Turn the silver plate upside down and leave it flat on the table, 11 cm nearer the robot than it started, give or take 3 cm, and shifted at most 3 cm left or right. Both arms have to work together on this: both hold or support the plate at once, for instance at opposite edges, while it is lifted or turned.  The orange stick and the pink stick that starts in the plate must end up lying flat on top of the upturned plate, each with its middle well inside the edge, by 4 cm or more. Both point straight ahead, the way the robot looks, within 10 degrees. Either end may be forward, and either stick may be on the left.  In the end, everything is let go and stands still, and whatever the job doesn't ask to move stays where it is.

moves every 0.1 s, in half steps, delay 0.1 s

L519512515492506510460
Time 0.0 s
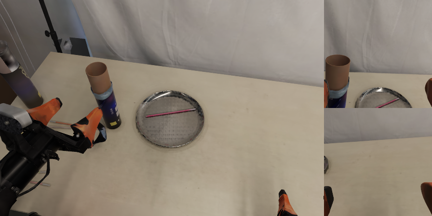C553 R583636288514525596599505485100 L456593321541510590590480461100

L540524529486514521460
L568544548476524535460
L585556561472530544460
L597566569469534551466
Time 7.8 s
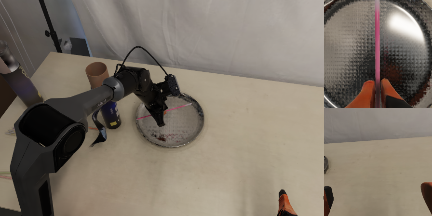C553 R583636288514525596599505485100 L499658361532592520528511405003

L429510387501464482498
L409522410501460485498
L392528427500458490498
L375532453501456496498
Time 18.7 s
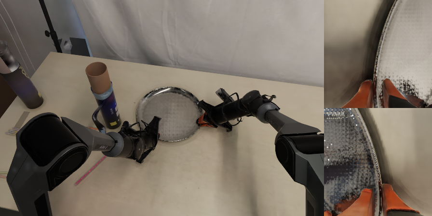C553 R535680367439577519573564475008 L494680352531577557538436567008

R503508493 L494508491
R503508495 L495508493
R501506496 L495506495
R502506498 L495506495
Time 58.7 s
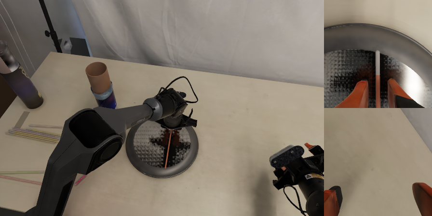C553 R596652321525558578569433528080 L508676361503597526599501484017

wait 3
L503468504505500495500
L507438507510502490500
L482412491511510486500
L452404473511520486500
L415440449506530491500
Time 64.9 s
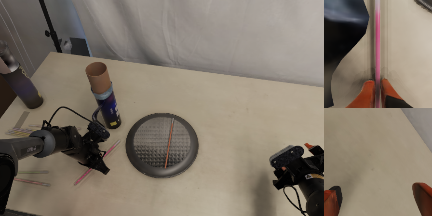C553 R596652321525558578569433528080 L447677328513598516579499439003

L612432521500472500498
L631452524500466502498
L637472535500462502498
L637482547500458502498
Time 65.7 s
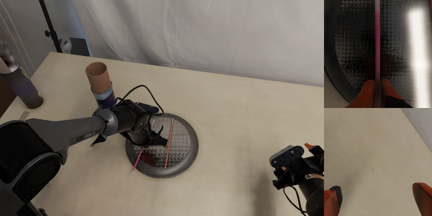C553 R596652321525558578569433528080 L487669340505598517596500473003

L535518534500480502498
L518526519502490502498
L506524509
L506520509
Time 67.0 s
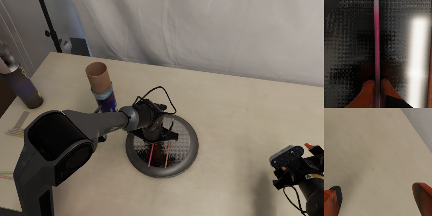C553 R596652321525558578569433528080 L492676346502598518599501485003

L500496502
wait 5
L502498502500500500517
L502498502500500500517
L500498502500500500511
hold
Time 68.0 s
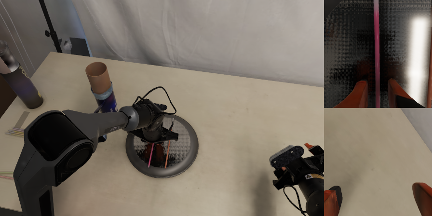C553 R596652321525558578569433528080 L492676346502598518599501485018

hold
hold
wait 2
L500470498
L500440498
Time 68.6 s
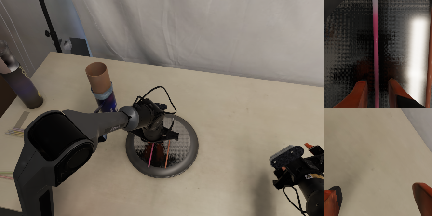C553 R596652321525558578569433528080 L493676346502598519599501485019

L475414476504500497500
L452404454509500492500
L433424436513500491500
L421448428513500491500
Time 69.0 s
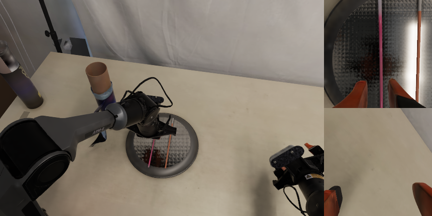C553 R596652321525558578569433528080 L489661342505597523599499484019

L429468436513500491500
L442474450515500491500
L457480466513500491500
L467484476509498492500
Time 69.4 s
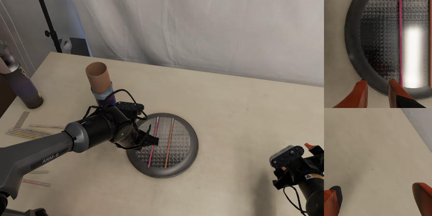C553 R596652321525558578569433528080 L478654332509595529599495483019

L481492487505498495500
L491498496
L496502499
L496504499
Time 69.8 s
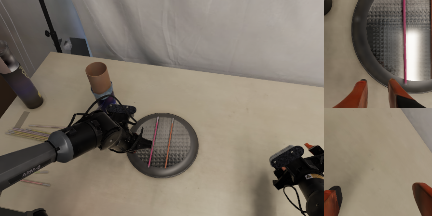C553 R596652321525558578569433528080 L475653330511594532598494484019

L498504498
L498504500
hold
hold
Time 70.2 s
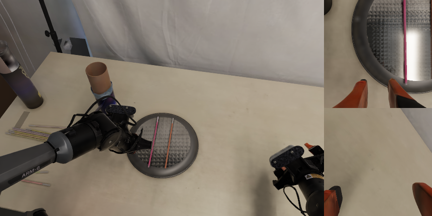C553 R596652321525558578569433528080 L475653329511594532598494484019

hold
hold
hold
hold
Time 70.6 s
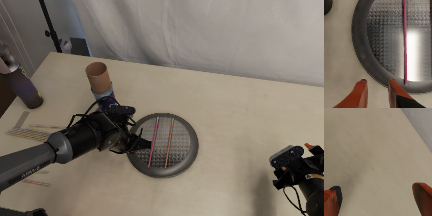C553 R596652321525558578569433528080 L475653330512594532598493484019

hold
hold
hold
hold
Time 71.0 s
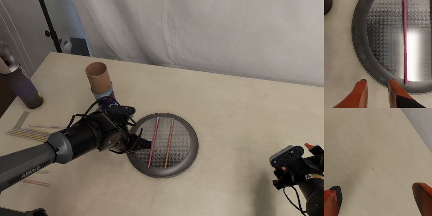C553 R596652321525558578569433528080 L475653330512594532598493484019

hold
hold
hold
hold
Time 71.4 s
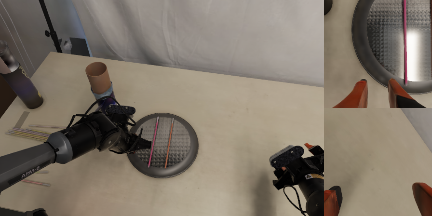C553 R596652321525558578569433528080 L475653330512594532598493484019

hold
hold
hold
hold
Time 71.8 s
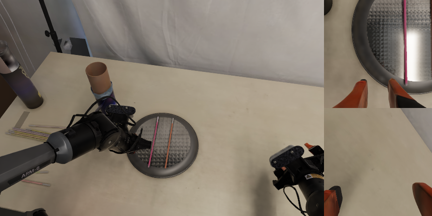C553 R596652321525558578569433528080 L475653330512594532598493484019

done
